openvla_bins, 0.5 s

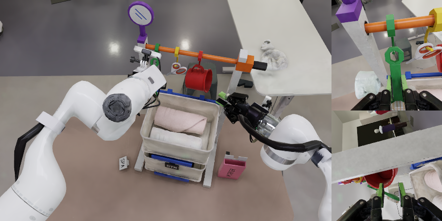R 207 -46 948, -72 -55 42, -8 68 73, 31. L -47 -122 905, 20 -35 92, 97 20 -13, 18. Camera 1233, 0 -55 -84

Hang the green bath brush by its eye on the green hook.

128 128 128 128 128 128 91 131 124 152 128 127 126 0
